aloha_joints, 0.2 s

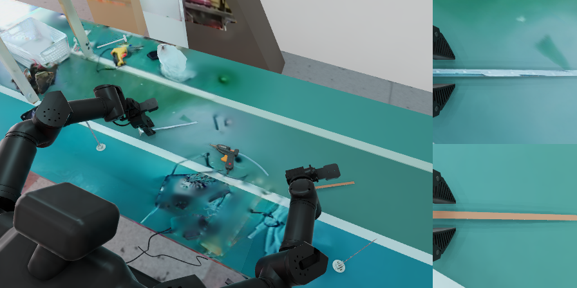R joints -55 -40 49 -51 -123 18 -54, 649 -427 18, 42 -15 -90, -79 -55 -28, 32. L joints 84 149 49 -51 72 29 -25, 662 320 19, 38 -4 -92, -73 -62 -28, 32. Camera 10 -326 1036, 55 25 -80, 42 -91 0
[1.472, 2.603, 0.848, -0.883, 1.256, 0.509, -0.443, 0.29, -0.962, -0.702, 0.855, -0.893, -2.139, 0.313, -0.942, 0.29]

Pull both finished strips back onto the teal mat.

[1.472, 2.603, 0.848, -0.882, 1.256, 0.509, -0.443, 0.30, -0.962, -0.702, 0.855, -0.893, -2.139, 0.313, -0.943, 0.30]
